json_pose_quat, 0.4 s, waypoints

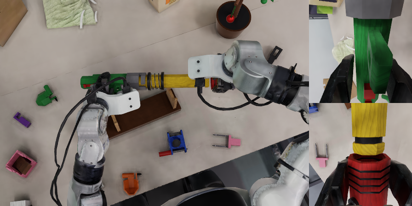R 293 -173 170, 13 10 -99, 94 -34 9, 41. L 386 73 146, 71 -32 -62, -62 13 -77, 30. Camera 66 65 940, 28 -10 -96, -33 -94 0
{"right": {"position": [0.293, -0.173, 0.170], "rotation": [0.003, -0.814, -0.574, -0.084], "gripper": 0.041}, "left": {"position": [0.386, 0.073, 0.146], "rotation": [0.209, -0.540, 0.721, -0.381], "gripper": 0.030}}

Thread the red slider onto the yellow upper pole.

{"right": {"position": [0.292, -0.172, 0.170], "rotation": [0.007, -0.815, -0.574, -0.080], "gripper": 0.036}, "left": {"rotation": [0.208, -0.539, 0.721, -0.381], "gripper": 0.000}}
